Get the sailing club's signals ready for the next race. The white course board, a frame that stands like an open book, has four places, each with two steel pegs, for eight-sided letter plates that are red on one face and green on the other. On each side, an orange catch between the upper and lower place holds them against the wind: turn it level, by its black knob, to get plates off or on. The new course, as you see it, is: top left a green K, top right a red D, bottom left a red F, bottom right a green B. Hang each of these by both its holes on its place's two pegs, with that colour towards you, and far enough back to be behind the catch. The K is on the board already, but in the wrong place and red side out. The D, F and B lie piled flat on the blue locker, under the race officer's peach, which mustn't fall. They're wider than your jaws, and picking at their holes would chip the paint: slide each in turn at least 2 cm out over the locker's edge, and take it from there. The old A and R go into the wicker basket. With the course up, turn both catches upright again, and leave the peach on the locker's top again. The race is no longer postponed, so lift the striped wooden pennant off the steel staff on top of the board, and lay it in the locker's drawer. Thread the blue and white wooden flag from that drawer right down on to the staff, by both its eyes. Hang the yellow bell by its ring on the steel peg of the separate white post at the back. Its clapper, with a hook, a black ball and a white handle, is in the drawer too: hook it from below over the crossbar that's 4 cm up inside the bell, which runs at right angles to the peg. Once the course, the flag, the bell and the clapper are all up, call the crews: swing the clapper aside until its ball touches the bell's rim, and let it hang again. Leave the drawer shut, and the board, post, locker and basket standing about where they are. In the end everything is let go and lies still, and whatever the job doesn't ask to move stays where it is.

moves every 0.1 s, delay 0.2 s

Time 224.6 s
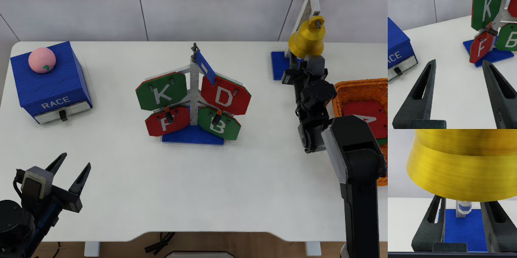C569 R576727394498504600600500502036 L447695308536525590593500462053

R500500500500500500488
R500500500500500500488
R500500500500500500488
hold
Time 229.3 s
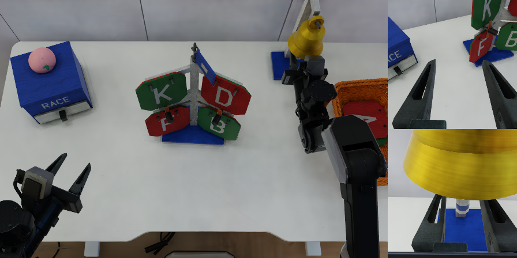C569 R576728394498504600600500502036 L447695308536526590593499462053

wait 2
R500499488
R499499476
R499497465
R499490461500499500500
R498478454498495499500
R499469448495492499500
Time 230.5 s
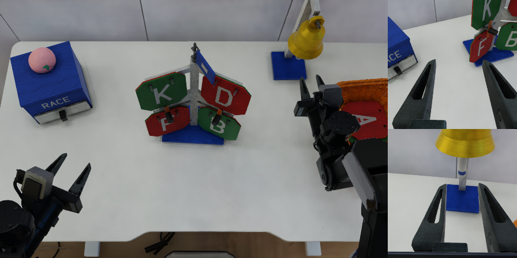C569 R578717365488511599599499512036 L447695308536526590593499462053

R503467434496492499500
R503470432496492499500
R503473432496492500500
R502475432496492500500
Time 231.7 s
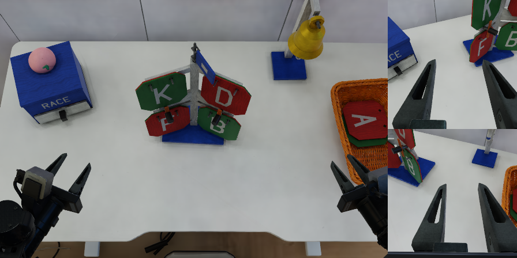C569 R580696308465526590593500537036 L447695308536526590593499462053

hold
hold
hold
hold
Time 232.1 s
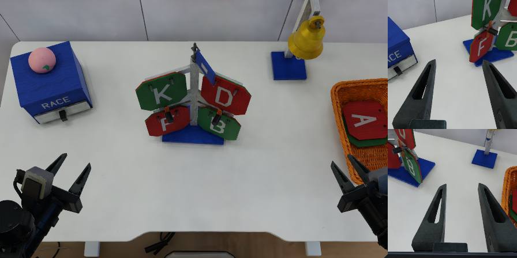C569 R580695308465526590593500537036 L447695308536526590593499462053

hold
hold
hold
hold
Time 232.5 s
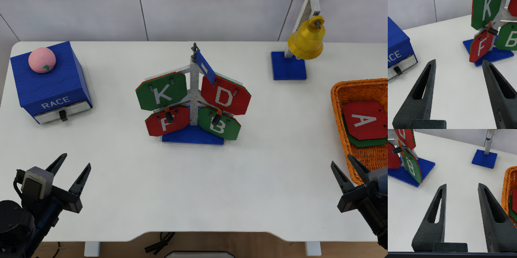C569 R580695308465526590593500537036 L447695308536526590593499462053

hold
hold
hold
hold
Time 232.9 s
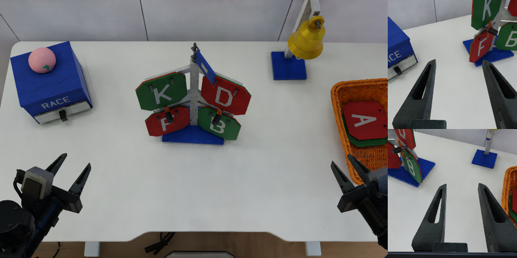C569 R580695308465526590593500537036 L447695308536526590593499462053

done
